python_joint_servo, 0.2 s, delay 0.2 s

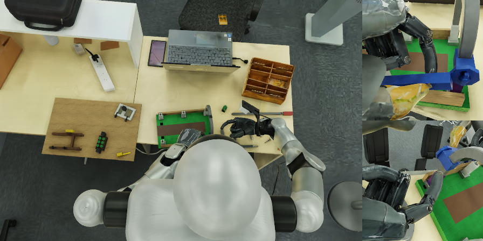R joints -47 -27 58 -47 -49 52 8, 345 -147 133, -56 82 6, 67 50 -55, 56, tips 24 100 131, 18 160 138, 2 107 74, -19 110 78, -39 109 74. L joints -14 -7 -43 -81 -58 -6 20, 310 -47 88, 1 -48 -88, -100 2 -2, 12, tips 56 -118 110, 55 -138 127, 28 -105 67, 7 -114 72, -12 -119 68. Camera -21 46 1323, 33 1 -94, 3 -100 0
right.servo_j([-0.827, -0.472, 1.004, -0.829, -0.855, 0.911, 0.145])
right.gripper.move(0.056)
right.move_thumb(0.024, 0.100, 0.131)
right.move_index(0.018, 0.160, 0.138)
right.move_middle(0.002, 0.107, 0.074)
right.move_ring(-0.019, 0.110, 0.078)
right.move_little(-0.039, 0.109, 0.074)
left.servo_j([-0.240, -0.115, -0.750, -1.408, -1.014, -0.111, 0.341])
left.gripper.move(0.012)
left.move_thumb(0.056, -0.118, 0.110)
left.move_index(0.055, -0.138, 0.127)
left.move_middle(0.028, -0.105, 0.067)
left.move_ring(0.007, -0.114, 0.072)
left.move_little(-0.012, -0.119, 0.068)

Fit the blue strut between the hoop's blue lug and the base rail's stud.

right.gripper.move(0.060)
left.servo_j([-0.238, -0.109, -0.773, -1.417, -0.986, -0.094, 0.399])
left.gripper.move(0.000)
